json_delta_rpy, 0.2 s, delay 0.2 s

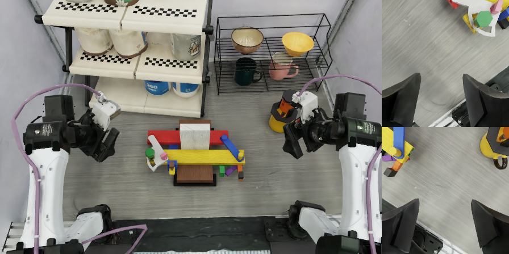R 209 -286 225, 55 38 -74, 57 -82 0, 75. L 208 275 229, 50 -38 -78, -66 -75 -5, 60. Camera -193 21 953, 53 0 -85, -2 -100 -1

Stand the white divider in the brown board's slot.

{"left": {"position": {"x": -1.6, "y": 3.6, "z": 0.7}, "rotation": {"roll": -0.5, "pitch": -0.1, "yaw": 1.2}}}
